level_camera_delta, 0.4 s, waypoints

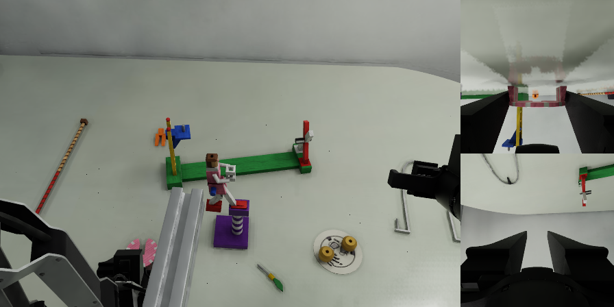R 313 441 358, 15 57 81, -98 0 18, 29. L -180 692 342, -5 51 86, -100 -3 -5, 65. Camera 708, 0 75 67, 100 0 0

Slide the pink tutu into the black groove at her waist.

R421527511511448509501 L516451510498528496460
